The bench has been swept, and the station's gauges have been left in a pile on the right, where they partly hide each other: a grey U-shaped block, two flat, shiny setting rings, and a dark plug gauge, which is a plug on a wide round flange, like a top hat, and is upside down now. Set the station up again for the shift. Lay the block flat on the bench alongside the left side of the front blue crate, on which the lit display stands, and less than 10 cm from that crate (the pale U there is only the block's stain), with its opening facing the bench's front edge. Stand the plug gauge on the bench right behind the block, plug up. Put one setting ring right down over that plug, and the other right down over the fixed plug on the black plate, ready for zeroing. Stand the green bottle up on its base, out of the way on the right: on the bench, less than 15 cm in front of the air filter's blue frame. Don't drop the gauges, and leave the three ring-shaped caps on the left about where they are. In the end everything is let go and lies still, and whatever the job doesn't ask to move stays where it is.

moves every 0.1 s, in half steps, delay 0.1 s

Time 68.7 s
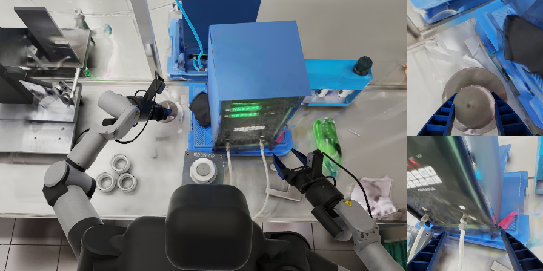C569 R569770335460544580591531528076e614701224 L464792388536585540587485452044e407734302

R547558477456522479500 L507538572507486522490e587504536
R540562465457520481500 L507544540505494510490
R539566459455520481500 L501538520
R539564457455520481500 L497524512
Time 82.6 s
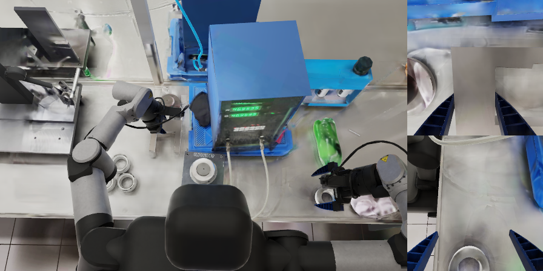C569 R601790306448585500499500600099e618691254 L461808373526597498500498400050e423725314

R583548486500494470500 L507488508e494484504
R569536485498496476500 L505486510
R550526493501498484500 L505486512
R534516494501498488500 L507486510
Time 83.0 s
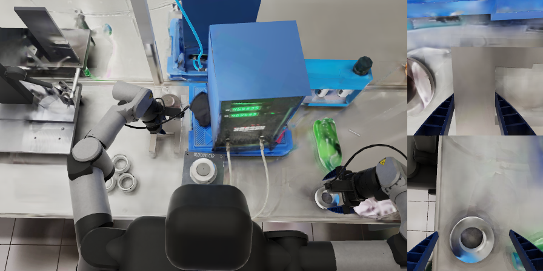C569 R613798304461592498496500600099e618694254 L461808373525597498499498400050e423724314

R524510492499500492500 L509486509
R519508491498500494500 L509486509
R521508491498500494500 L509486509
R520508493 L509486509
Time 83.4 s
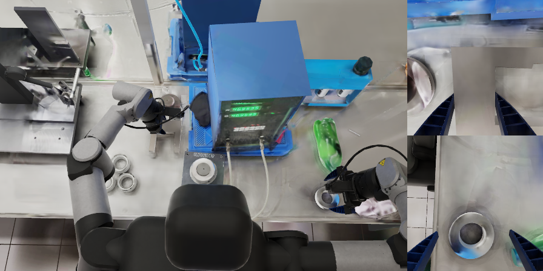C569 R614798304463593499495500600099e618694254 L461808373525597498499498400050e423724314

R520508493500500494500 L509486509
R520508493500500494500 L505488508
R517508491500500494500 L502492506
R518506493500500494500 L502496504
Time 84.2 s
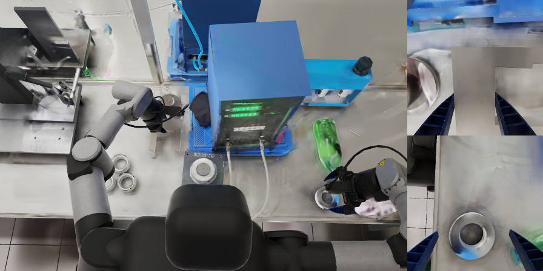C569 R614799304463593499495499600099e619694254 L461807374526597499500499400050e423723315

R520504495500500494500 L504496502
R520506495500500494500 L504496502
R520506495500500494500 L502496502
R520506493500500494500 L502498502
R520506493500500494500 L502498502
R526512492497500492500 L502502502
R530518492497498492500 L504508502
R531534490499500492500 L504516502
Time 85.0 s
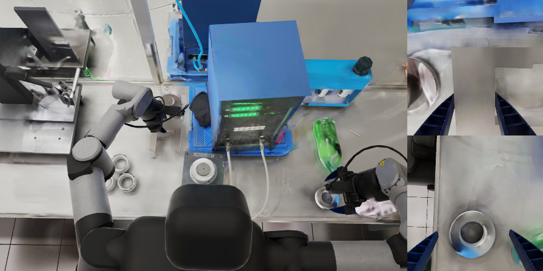C569 R615799304464593498495500600099e619695254 L462807374526597499500500400050e424724315

R533546488499500490500 L502524500502500500490
R529554488497500492500 L500526500
R522554495 L500524498
R516546495 L500518498
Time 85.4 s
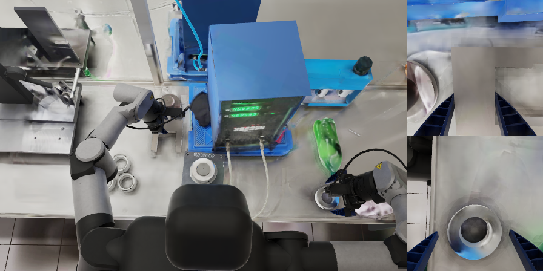C569 R617807303466594498495501600099e619702254 L462811375527596501500501400050e425725314

R516538493 L498512498
R520528493500500494500 L496508498500500502520
R520522493500500494500 L498504498500500502520
R520514493500500494469 L496504498500500502514
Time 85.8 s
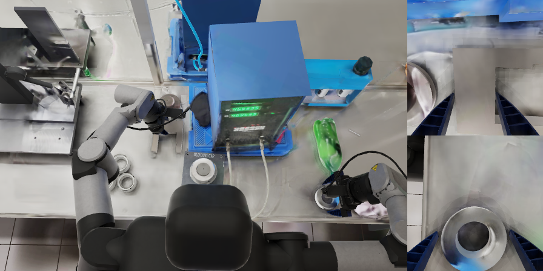C569 R617813303465594498495501600099e618707255 L463812375527596501500501400060e426726314

R519510491500500494469 L492508495
R519508491500498494481 L490496495
R520508493500498494487 L490482495
R516496493500500494487 L485456493498500502500
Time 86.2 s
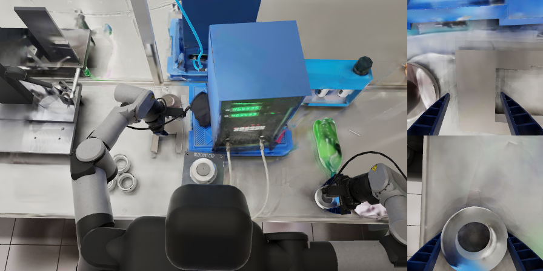C569 R617814303465594498495500600082e618708255 L463810375527596501500501400068e424725314

R512484495500500496487 L485434493496500500500
R506454498 L493434482495496490500
R506432502502500498490 L504446472495490482500
R496420506502502504490 L511470451490484475510
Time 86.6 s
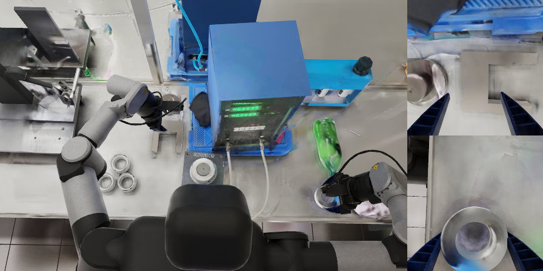C569 R614807303463593498496500600082e619703255 L463796373533595501503500400068e416720313

R487422509503506508490 L520484441486480467510e427506461
R458428525507510522490 L522492436486480463511e427514453
R434436536510516533490e499492488 L518494437486478465507
R419442541511518539490e503514484 L522494434486478463510
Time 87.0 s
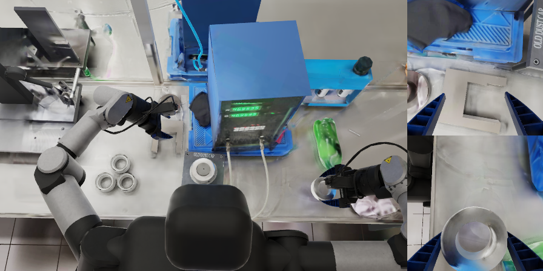C569 R604790309449586505502495600082e618693254 L469789363556583500516489402081e402721305

R411446546511520541490 L524494434486478463507
R407446546511520543490 L522494434486478463510
R405446546511520543490 L522494434486478463507
R403450543513520543490 L524492438484478463508
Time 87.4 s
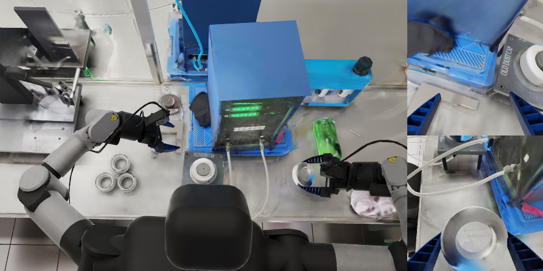C569 R583777319425563520519491598082e619697250 L476784352577564505526475407093e390726293

R398450539513520545490 L524488440480480463505
R391454521513516545490 L524480446474486466500
R386456510513514543490e489578449 L525476452470490466500e499542462
R384458498513512543490e480590443 L529470458468494466500e508544469
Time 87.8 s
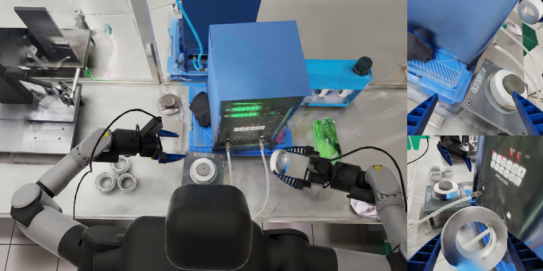C569 R560765326412531535534491594082e618708244 L481777342591542507528454416099e385732282

R381458496515512543490 L529470458466494466500
R379458494513512545490 L528468464466494468500
R375458492513512545490 L529468460464496466500
R379458492513512543490 L531466460466496466500
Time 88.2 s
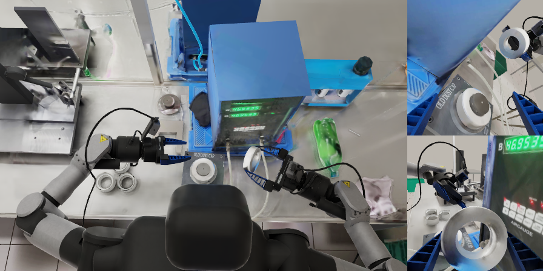C569 R535755325410498545545494589082e611727234 L488768335598519504517430431099e387739277

R385460492513510541490 L529468458466494466500
R413474494508506530490e427586481 L529466460466494466500
R440484496505504520490e441560486 L530468462464494466500
R474496502503504508490 L530468462466494468500
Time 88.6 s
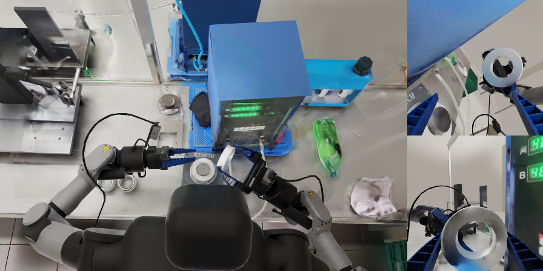C569 R516746324417471548551499586082e599745230 L494759328600495507499413450099e389746270

R490506499 L530468462466496468500
R496510500 L524474468472496474500e527540452
R496510500 L520482473479496479500e525534456
R496510498 L511496485489498489500
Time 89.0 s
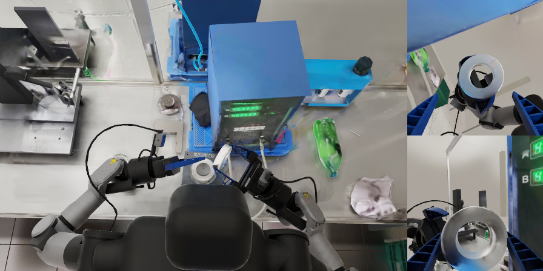C569 R514745324419468549551500586082e595749229 L499751322596476513481407468099e393753263

R498510498 L503506492494500496500
R498510498 L502510494
R498512498 L502510494
R498512498 L502510494
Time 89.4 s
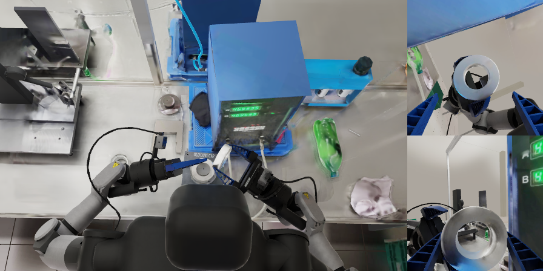C569 R514745324419468549551500586082e595749229 L500750322595473514478407471099e395755261

R498510498 L502510494
R498512498 L502510494
R498512498 L502510494
R498510498 L502508496
R498512498 L500506498
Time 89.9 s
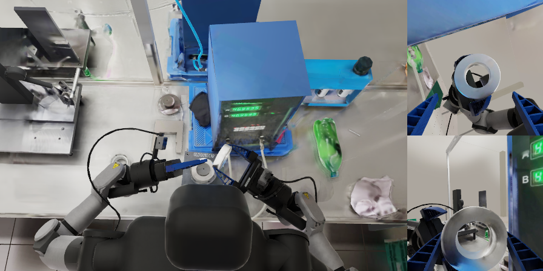C569 R514745324419468549551500586082e595749229 L500750321595473514478407472099e395755260

R498512498
R498512498
R498512498
R498512498 L510498499
R498508500 L518494501502500502500
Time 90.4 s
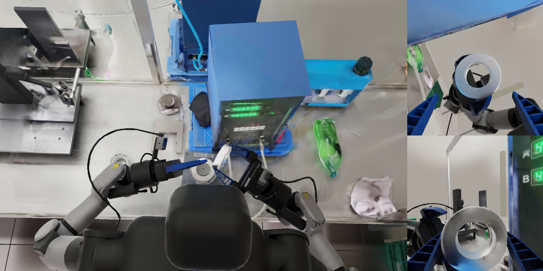C569 R513745324419468549551500586082e595749229 L501751321595474515479406472099e395755261

R498506500 L536484502
L548478505502500502500
L554478504
L550480505
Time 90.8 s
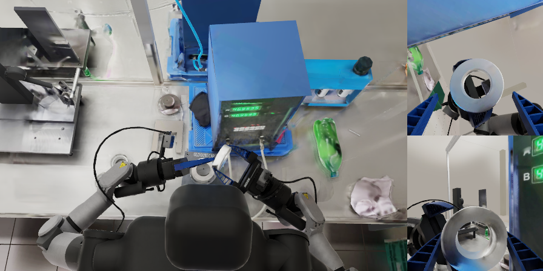C569 R513746324419469549551500586082e595748229 L508748322596475515480406471099e397756264

L544484503
L536486502
L524492500
L516494499
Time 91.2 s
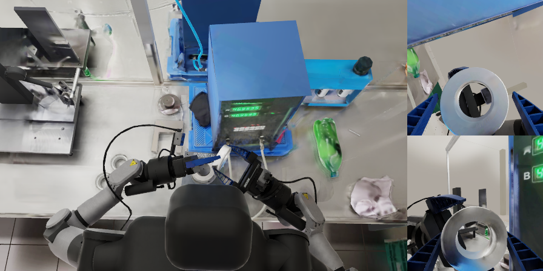C569 R513746324418469549552500586082e595748229 L515746323596475515480406471099e400757268

L510496499500500500468
L504496500500500500468
L502498500502502500481
L502496498502502500485
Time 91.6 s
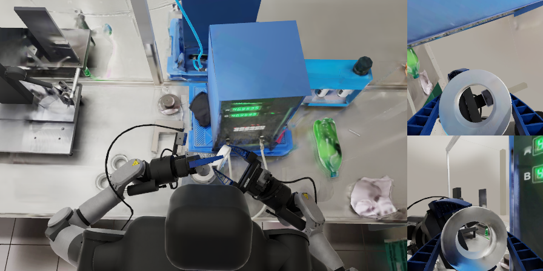C569 R513746324418469549551500586082e595748229 L517746323596475515480406471084e401758269

L502496498500500500485
L502496498500500500485
R500506500500500500519 L502490498
R500510500500500500519 L502486498
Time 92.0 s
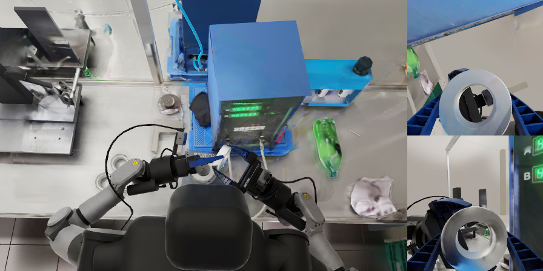C569 R513746324418469549551500586083e595748229 L517746323596476515481406471084e401758269

R502510502498502500514 L502484498e504504498
R502510504 L502486496e506506498
R514512495 L488490497
R525516488 L474494494
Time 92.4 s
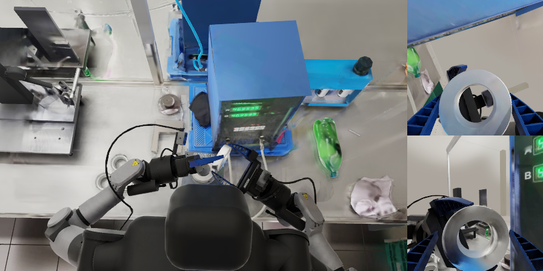C569 R513747323418468549551500586099e595748228 L517746323596476515481406472084e400757269

R551526483496502498500 L448504499504500502490
R569532477494502494500 L428512503507500508490
R582538491483506489500 L420526527512498525490
R588536502475508486500 L421534543517498539490
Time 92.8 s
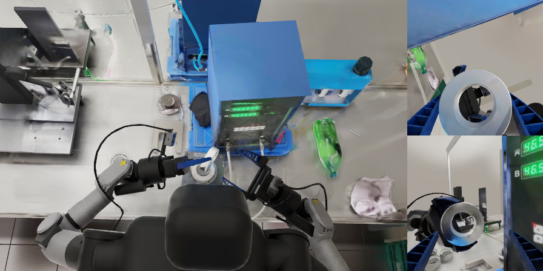C569 R523750319418471550551502586099e598743224 L505749323597482514487406469084e394753266

R591534512469510482500 L422534561525498550490
R591534516467510480500 L424536567528498556490
R589532516467508480500e536428496 L427536571528498558490
R589532518467508480500e532430502 L426538569526498560490
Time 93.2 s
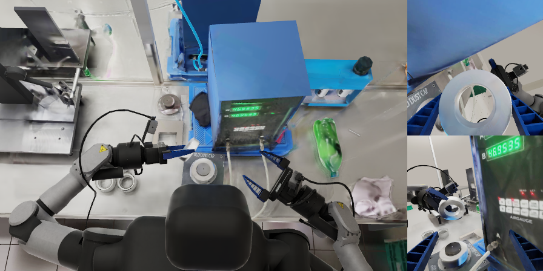C569 R541755322419491558557515581099e606729222 L489760335597517515522414455084e383735273

R592532520468510478500 L429536573528496558490
R594530520466510478500 L431534577528496556490e494436534
R593530518467510480500 L446536590527490550490e509460538
R593530518467510480500 L459534603529486544490
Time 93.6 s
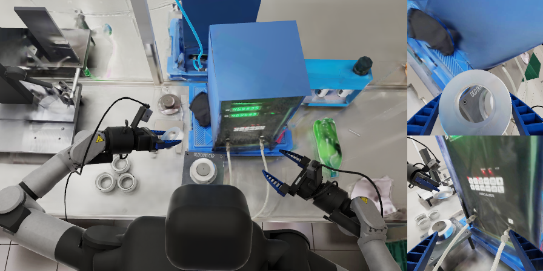C569 R560761326424519562565527572099e614712226 L472772352578556527560444443084e380719282

R595532518467510480500 L474530618531480538490
R595530518466510478500 L485530629530476534490
R593530518468510478500 L493530631532476532490
R594530520469510480500e507450552 L495530631532476532490e560552554
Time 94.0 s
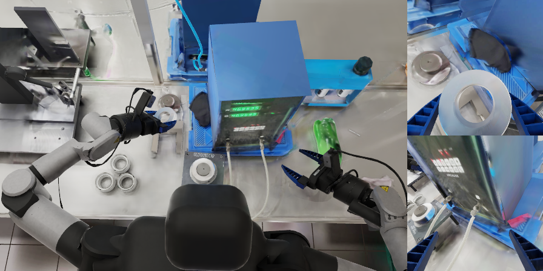C569 R576766329430540560572533561099e617699233 L466780374557567548579471446084e386718291

R594534524469512480500 L496532617530480528490e567568544
R590536528472514478500 L499534602526482522490
R586540530474516478500 L498544566515488515490
R586540530474518478500 L504546536508494505490
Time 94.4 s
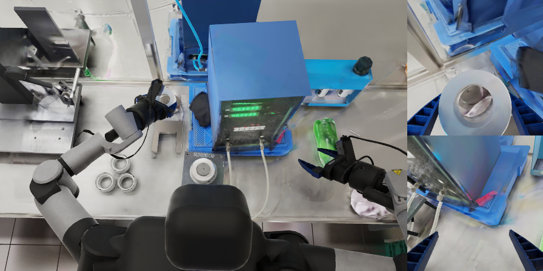C569 R593773334442561554581535547099e618689245 L463790396535566567590497456084e398729299

R586540532474518478500 L505536518
R586540532474518476500 L505524508
R594554522468518472500 L506504506
R592550522470518476500 L506494506
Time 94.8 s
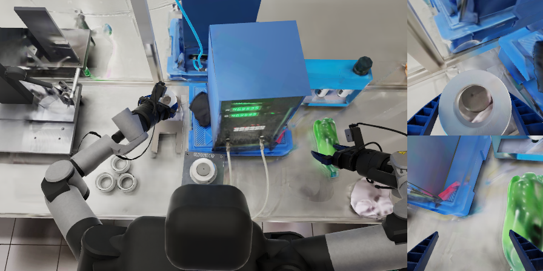C569 R608780341458577549591530530099e613679266 L463798398532565569591500458084e403734300

R584542524472516478500 L506488506
R580540525474514478500 L506488506
R559528520483510483500 L506488506
R543520513489506489500 L506488506
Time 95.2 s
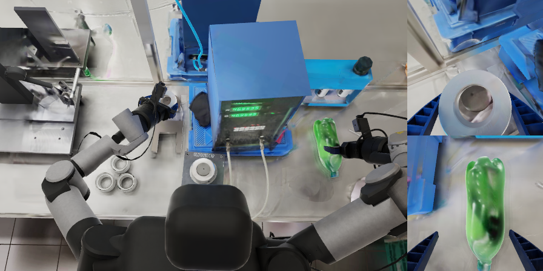C569 R625788346476590536597520513099e606681284 L463799398532565569591500458084e403735300

R524510504494504494500 L506488506
R512504503 L506488506
R506500502 L504488506
R506500502 L504490506
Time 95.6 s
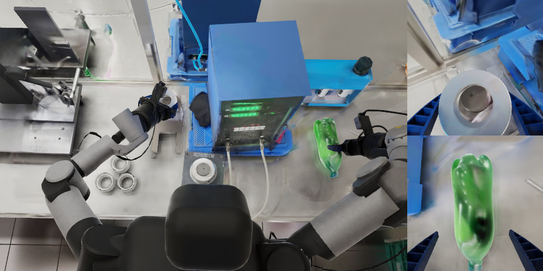C569 R627789347478592534598519511099e604683287 L464798398532565569591500458084e403735300

R506498502 L502492504
R506498502 L502496502
R506500502 L502496502
R506500502 L502496502
R506498502 L502496502
R506498502 L502496502
R506498502
R506500502
R506500502
R504510502 L500502502
R500520502 L500506504
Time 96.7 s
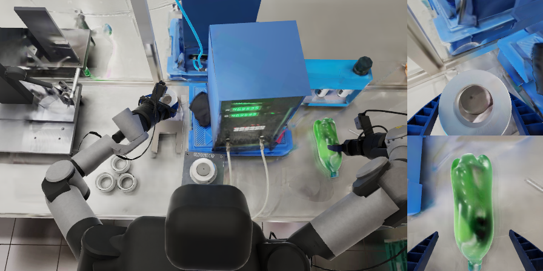C569 R627790347478592534598519511099e604684288 L464797399533564569590500457084e403735300

R496540502500498496500 L498516506498500502490
R492554501 L498524504
R488562497 L500526502
R492562497 L500526500
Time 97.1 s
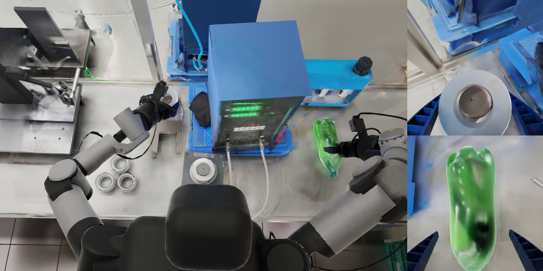C569 R625799347479592534598518512099e604689290 L465800400533565569590500457084e405736301

R494556498 L498528500496500502490
R496548498 L498530502
R498534498 L498526504492498505490
R502524500 L500528502486498507490
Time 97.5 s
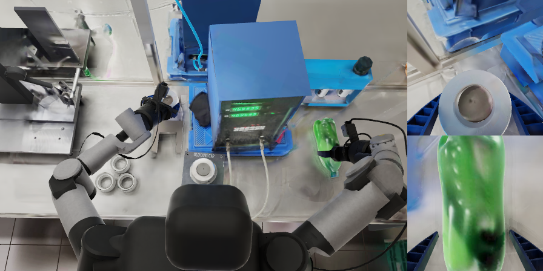C569 R623808347479592534598518512099e604695291 L465804401532566568590500457084e408736302

R504512502502500498465 L500528502484500507490
R504504500502500498465 L498526504486500507490
R502500500500500500478 L498522502490500507490
R504498502500500500484 L498518500492500505490
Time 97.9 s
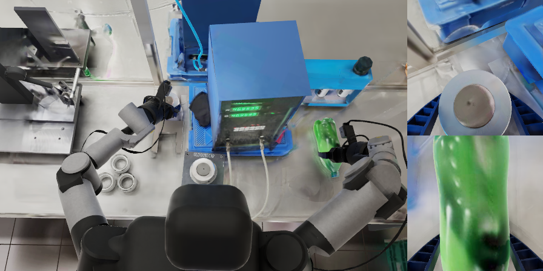C569 R623810346479592534598518512081e604697292 L465809402529573561590500457084e413735306

R504484502500500498485 L498512500
R502470502500500500485 L498506500
R502442506502502502490 L496504498
R502422504502504504490 L496504496
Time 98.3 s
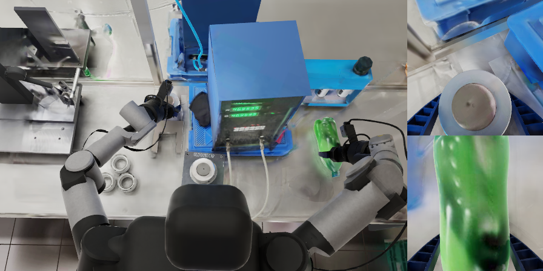C569 R623807346479592533598518512080e604694291 L465811402528575560590500457084e415734307

R503418508503516516490 L496504496500500500517
R503424512502526524490 L496504496500500500517
R513436511500538532490 L494508494498498502513
R513442513501546540490 L491512493
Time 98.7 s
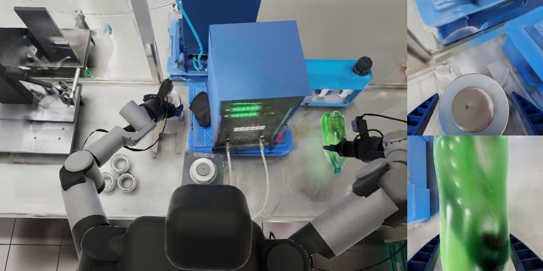C569 R621792347470588536594533498080e606687287 L466809403529574561590500457098e414734307

R516450507499548542490 L491500489
R516452505499546542490 L489486485
R516450507501546542490 L480460477
R516452507499546540490 L476444468
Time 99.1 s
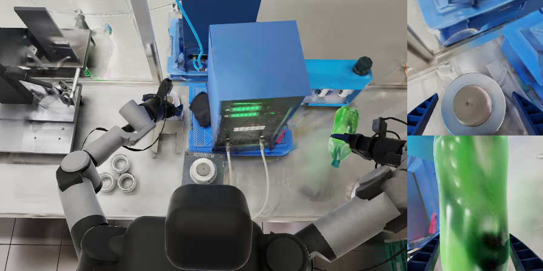C569 R622781349457577548573561468080e609691283 L466805401529574561591500458099e411732306

R514450505499546542490 L463442456497500508500
R513448507501546542490 L452450445495498512500e440476470
R513450507499548542490 L442458436493498513500e439478464
R509450509499546544490 L439466428493498513500
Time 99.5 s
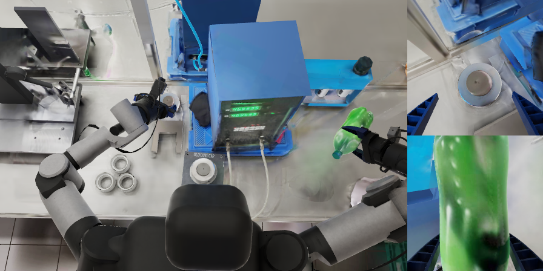C569 R624771350454563562535577447080e612692278 L459791393525576560590504458099e400726302

R503460522499544546490e512496469 L433472426493496515500
R502476528495542546490e509506481 L437470428493496515500
R499492538493538551490 L435468428493496515500
R499504542491536551490 L437468428493498515500
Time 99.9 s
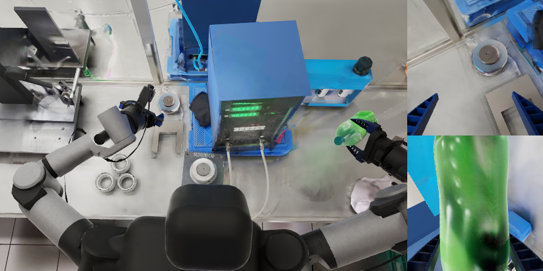C569 R624764355456550575488579441080e614691273 L448782380517579559591511459099e389717295

R495516542489534549490 L435468426493496515500
R497512542491536551490 L433468426493496515500
R495512544491536551490 L435468428493496515500
R493514545489534551490 L435468430493496515500e470452448
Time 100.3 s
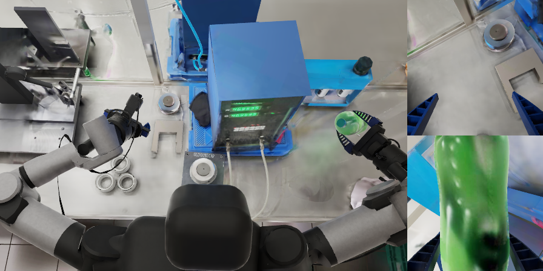C569 R624766364461539583444562445080e613696277 L436772366509582557590518460099e380706286

R491510545489534553490 L448476441493496513500e479462455
R493510545489534553490 L457484451495496510500
R493510547491536551490 L474498470494498506500
R491508547491536551490 L485508485494498502500
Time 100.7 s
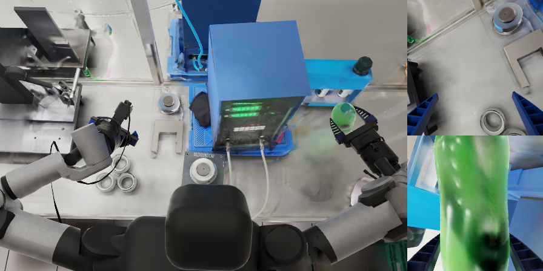C569 R623768373470532590413530460080e611699280 L428766357502583556589524461099e376698278

R489514539493528543490 L491512493
R492518533496520534490 L490510495
R497526518497512518490 L489510493
R501528508498506506490e498526502 L491510493
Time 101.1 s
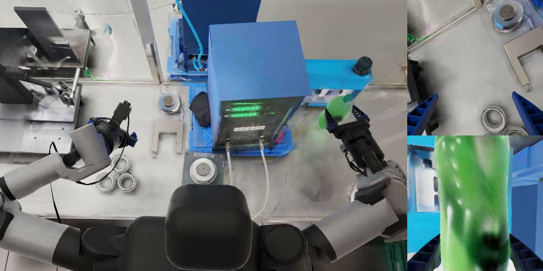C569 R621772380478530593403502477080e610701282 L428766356502583555589524460099e376697277

R502514504 L491512493
R502502502 L491512493
R504498502 L491512493
R504498502 L491512493
